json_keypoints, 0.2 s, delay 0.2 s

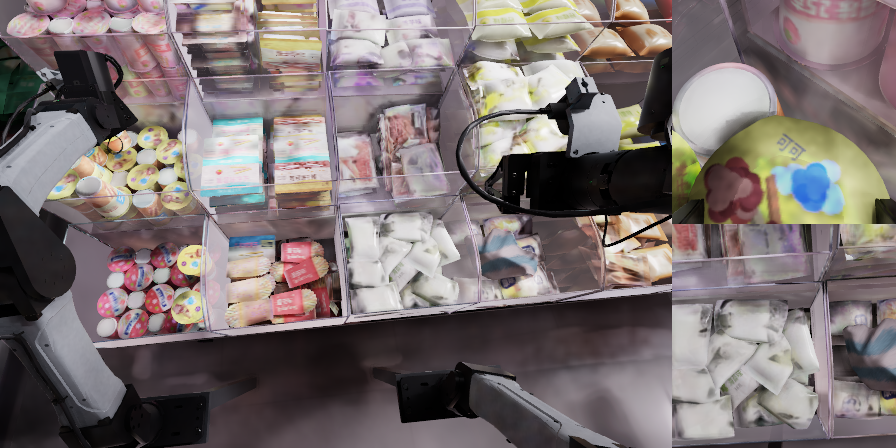R 274 -325 356, 49 1 -87, -2 -100 -2, 98. L 584 408 169, 55 55 -62, 68 -73 -4, 61. Camera 83 -38 705, 39 -7 -92, -8 -100 4
{"right": {"points": [215.1, -326.2, 460.2, 274.9, -266.4, 356.6, 273.0, -384.6, 354.6]}, "left": {"points": [517.6, 341.9, 244.1, 611.7, 378.7, 167.7, 556.3, 437.6, 170.7]}}

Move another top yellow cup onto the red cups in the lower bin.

{"right": {"points": [215.1, -326.2, 460.3, 275.0, -266.3, 356.8, 273.1, -384.5, 354.8]}, "left": {"points": [487.8, 363.3, 326.5, 590.4, 372.0, 255.6, 561.6, 435.6, 256.2]}}
